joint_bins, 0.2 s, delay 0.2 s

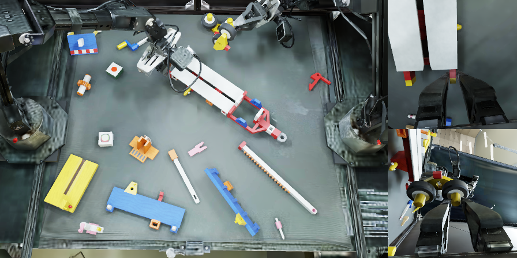R joints -65 39 7 -96 -103 -61, 264 -106 153, -63 77 8, -16 -23 96, 14. L joints 31 17 14 -15 53 74, 183 89 44, -13 -19 -97, -81 58 -1, 10. Camera -362 5 993, 35 0 -93, 1 -100 0

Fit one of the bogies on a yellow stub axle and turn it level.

128 128 128 128 128 128 0 123 126 118 139 143 114 0
